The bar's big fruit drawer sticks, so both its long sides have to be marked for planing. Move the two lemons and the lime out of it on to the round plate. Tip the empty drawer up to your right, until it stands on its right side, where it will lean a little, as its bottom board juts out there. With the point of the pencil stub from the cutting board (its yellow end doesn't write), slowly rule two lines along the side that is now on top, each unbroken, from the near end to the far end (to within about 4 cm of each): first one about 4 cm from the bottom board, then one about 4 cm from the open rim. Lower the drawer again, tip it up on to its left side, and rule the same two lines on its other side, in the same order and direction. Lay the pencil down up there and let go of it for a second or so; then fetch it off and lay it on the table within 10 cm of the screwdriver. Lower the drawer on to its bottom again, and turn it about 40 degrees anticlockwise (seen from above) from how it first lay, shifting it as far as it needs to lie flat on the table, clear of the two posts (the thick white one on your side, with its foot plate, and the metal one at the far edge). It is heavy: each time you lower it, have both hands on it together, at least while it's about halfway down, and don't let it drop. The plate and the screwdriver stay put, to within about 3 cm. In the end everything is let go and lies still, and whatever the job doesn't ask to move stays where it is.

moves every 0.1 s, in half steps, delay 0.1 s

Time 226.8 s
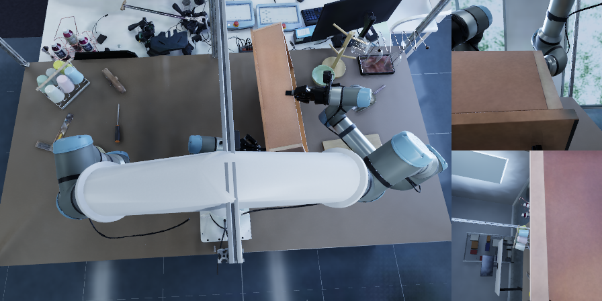C573 R560795408408532523534594503016 L539814349597524500500500400000

R452510496500500486490 L464514500
R456510496500500488490 L466512500
R456512496500500488490 L466514500
R456512496500500488490 L466514500
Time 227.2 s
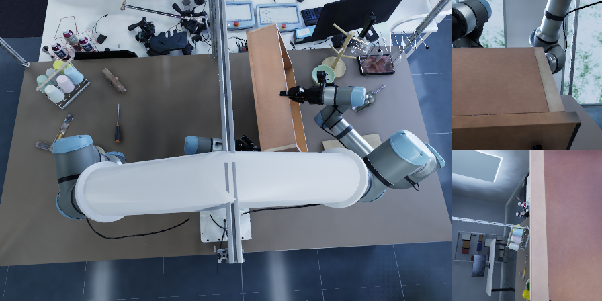C573 R554795408410537524539592504016 L535816348597524500500500400000

R454514496500500486490 L464516500
R454514496500500486490 L464516500
R452514496500500486490 L464516498
R452516496500500486490 L464516498
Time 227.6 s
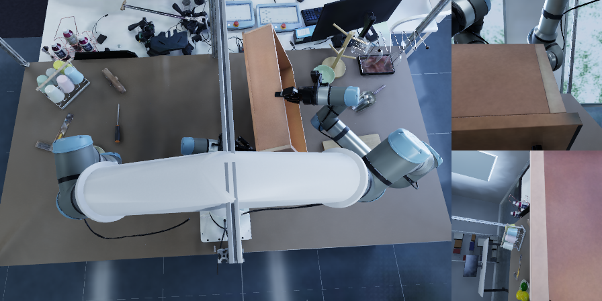C573 R549796407412541524543590504016 L531818348597524500500500400000

R454514496498498488490 L466514498
R454516496498498488490 L466514498
R454518496498498488490 L466516500
R454518496500500486490 L466516500
